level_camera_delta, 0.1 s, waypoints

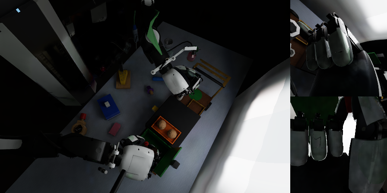R 5 561 71, 48 50 72, -83 0 56, 15, tips 40 88 65, 40 48 70, 23 74 8, 39 72 -5, 53 72 -17. L 196 531 315, 56 78 28, 24 17 -96, 29, tips 30 -100 71, 31 -45 74, 19 -74 9, 32 -73 -5, 47 -73 -20. Camera 717, 0 91 41, 100 0 0

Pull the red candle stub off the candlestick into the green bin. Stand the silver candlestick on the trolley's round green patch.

R501501502500500500485i500500500 L511500494500489497471i500500500
